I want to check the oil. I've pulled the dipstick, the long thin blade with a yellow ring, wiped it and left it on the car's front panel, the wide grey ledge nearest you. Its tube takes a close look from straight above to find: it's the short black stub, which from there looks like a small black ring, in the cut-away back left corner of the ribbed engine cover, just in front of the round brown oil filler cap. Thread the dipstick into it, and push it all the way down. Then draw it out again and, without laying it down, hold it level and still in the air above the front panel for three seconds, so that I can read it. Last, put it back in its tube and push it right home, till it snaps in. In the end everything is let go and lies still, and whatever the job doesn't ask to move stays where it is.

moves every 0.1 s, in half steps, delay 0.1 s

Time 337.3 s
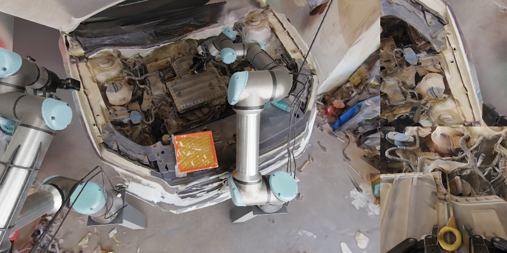C559 R502738489436577495472483594040 L377665390495588548400499491087

R498508500
R498508500
R498510500
R498512498
R498510498
R498508498
R498508498
R498508498
R498508498
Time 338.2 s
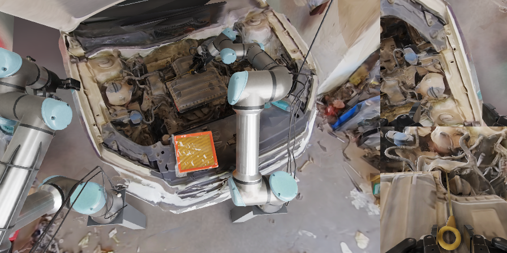C559 R502738490436577495472483594041 L377665390495588548400499491087

R498506498
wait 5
R500498500
R502496500
R502496500
R502496500500500500460
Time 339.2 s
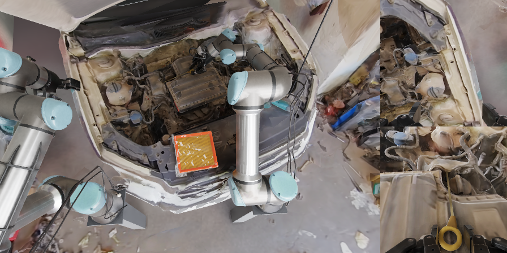C559 R502739490436577495472483594041 L377665390495588548400499491087

R502496500500500500460
R502496500500500500460
hold
R502496500500500500466
R502496500500500500466
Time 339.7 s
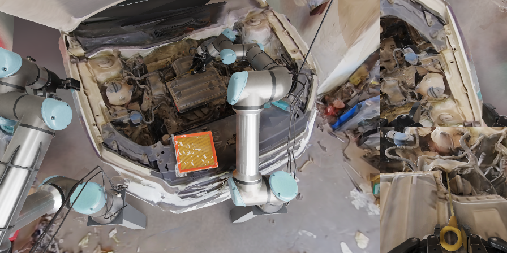C559 R502739489436577495472483594034 L377665390495588548400499491087

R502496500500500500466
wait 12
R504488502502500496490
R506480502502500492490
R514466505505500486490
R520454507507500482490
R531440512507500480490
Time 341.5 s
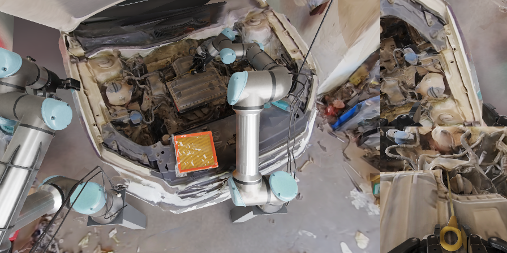C559 R502739489439579495471484594034 L377665390495588548400499491087

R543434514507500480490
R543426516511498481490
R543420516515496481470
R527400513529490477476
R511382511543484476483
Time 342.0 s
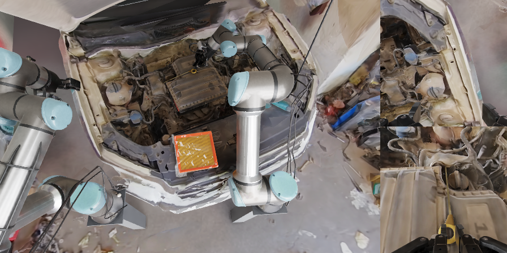C559 R507730491447585498469483594013 L377665390495588548400499491087

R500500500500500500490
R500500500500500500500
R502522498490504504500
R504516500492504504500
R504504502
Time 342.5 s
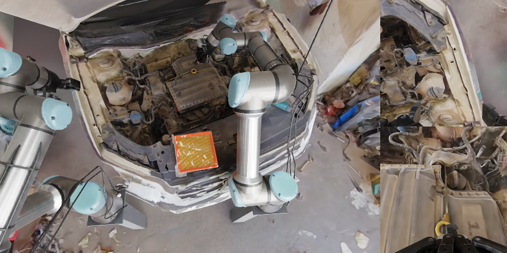C559 R508726491450587501466479592000 L377665390495588548400499491087

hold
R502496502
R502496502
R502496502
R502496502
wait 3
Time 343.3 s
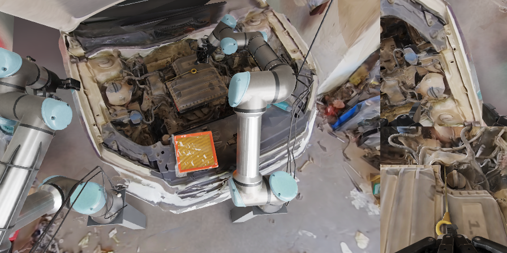C559 R509726492450586501467480592000 L377665390495588548400499491087

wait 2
R496508498500500502540
R492516496498500506540
R486528495493500512540
R480542493491502518540
R476550491487502519531
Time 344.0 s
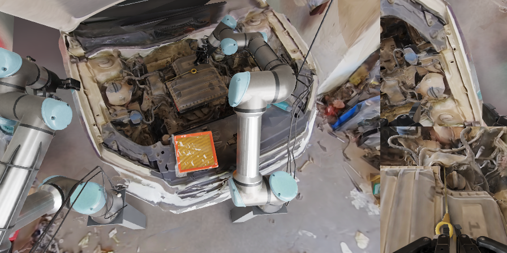C559 R508727491448585500468480592018 L377665390495588548400499491087

R474556491487502521516
R476552491487502521500
R478548491489502519500
R484536493491502514500
R490524496496500510500
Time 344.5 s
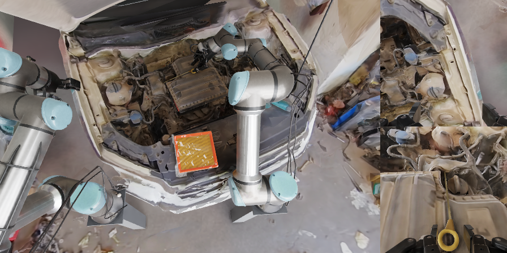C559 R504734490439579496471482594041 L377665390495588548400499491087

R494516498
R498510498
R500506498
R500506498
R500504500
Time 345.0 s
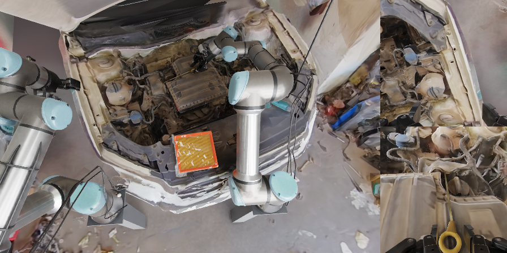C559 R503736490436577495471483594041 L377665390495588548400499491087

hold
hold
hold
hold
hold
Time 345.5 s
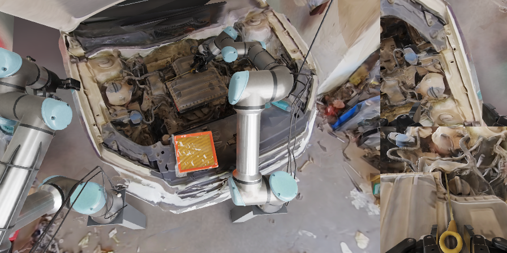C559 R503737490436577495471483594041 L377665390495588548400499491087

hold
R500500500
hold
R500504500
R500504500
R500506502
R500506502
R500508502
R500506502
R502506502
R502506502
R502506502
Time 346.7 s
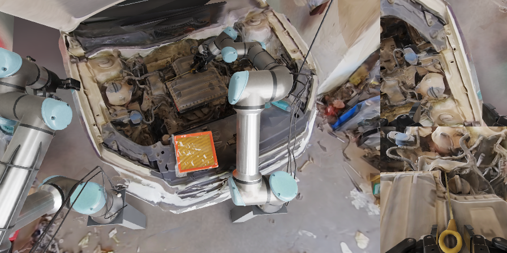C559 R503737490436577495471483594041 L377665390495588548400499491087

R502506502
R502506502
R500506502
R500506502
R500506502
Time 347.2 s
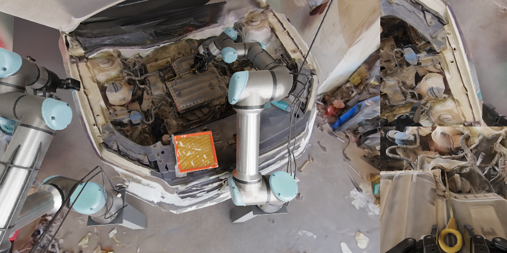C559 R504738491436577495471483594041 L377665390495588548400499491087

R500504502
R500504502
R502504500
R500504500
R500504500
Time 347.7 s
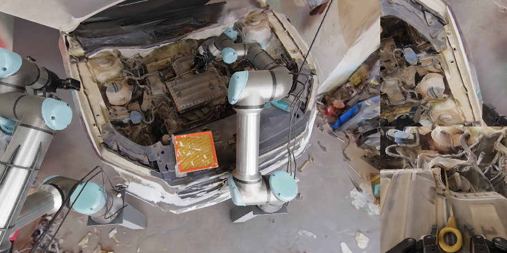C559 R504739491436577495471483594042 L377665390495588548400499491087

R500504500
R500504500
R500500500
hold
R500498498
R500496498
R500496498
R500498498
R500498498496500500500
hold
R500498498494502498500
R500500498494502498500
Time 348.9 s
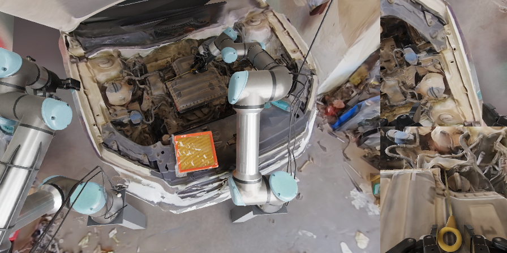C559 R504739491436577494471484594042 L377665390495588548400499491087

R500502498492502498500
R500502498492502498500
R500502498492502498500
R498502498492502498500
R498502498494502498500
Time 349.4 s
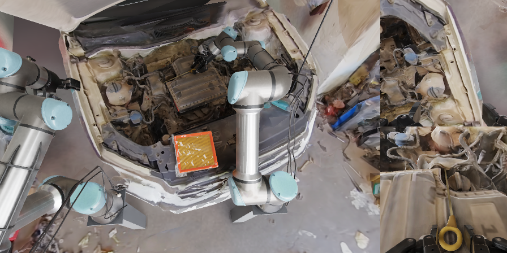C559 R504739491437577492472487595042 L377665390495588548400499491087

hold
hold
hold
hold
hold
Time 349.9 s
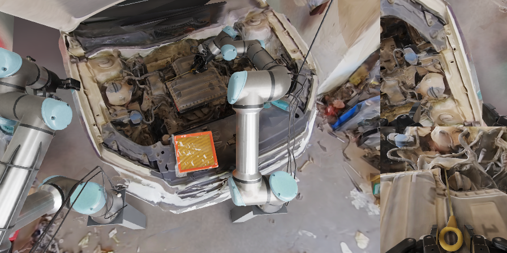C559 R504739491438578491473490596042 L377665390495588548400499491087

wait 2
R500504500
R500504500
R500506500
R500506500
R500508500
R500500500
hold
R500498498
R502496498
hold
R502498498
R502498498504500502500
R502498500506498502500
R504500500508498502500
R504500500510498502500
R504500500510498502500
R504498500508498502500
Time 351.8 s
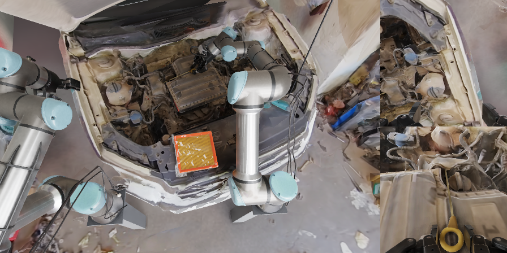C559 R504739491437578492472487595041 L377665390495588548400499491087

R504498500506498502500
R504498500504498500460
R504498500502500500460
R504498500502500500460
R504498500
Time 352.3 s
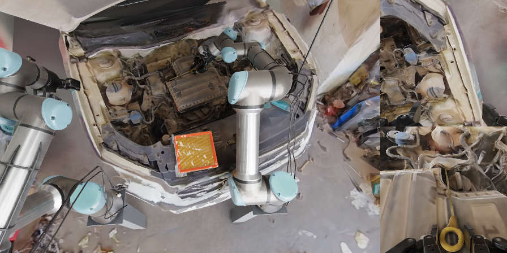C559 R504739491437577493472485595038 L377665390495588548400499491087

R502498500502500500466
R502498500502500500466
R502498500502500500466
hold
hold
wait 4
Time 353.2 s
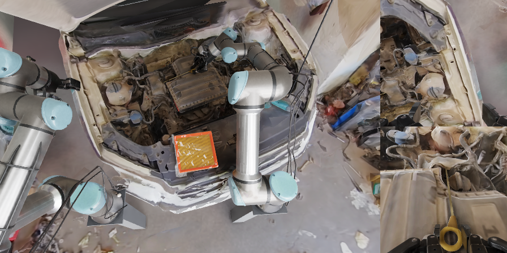C559 R504739490437577494472484595034 L377665390495588548400499491087

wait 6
R504496500
R504494500
R504492500500500498490
R504490500
R504490500502500496490
R504488502
R502486502
R502486502502500496490
R502486502
